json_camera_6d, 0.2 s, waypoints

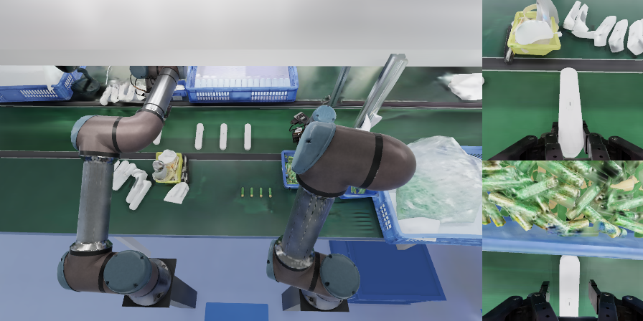R 292 -87 1193, -1 23 97, -100 5 -2, 54. L -405 -185 1268, 0 90 43, -100 -1 2, 31. Camera 1010, -1 -55 -84
{"right": {"position": [0.292, -0.087, 1.193], "rotation": [0.052, 0.972, -0.228, -0.999, 0.049, -0.018], "gripper": 0.054}, "left": {"position": [-0.405, -0.185, 1.268], "rotation": [-0.021, 0.425, -0.905, -1.000, -0.012, 0.017], "gripper": 0.031}}

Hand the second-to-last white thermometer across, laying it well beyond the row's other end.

{"right": {"position": [0.291, -0.069, 1.210], "rotation": [0.048, 0.972, -0.230, -0.999, 0.044, -0.019], "gripper": 0.054}, "left": {"position": [-0.405, -0.173, 1.285], "rotation": [-0.027, 0.419, -0.908, -1.000, -0.014, 0.023], "gripper": 0.001}}
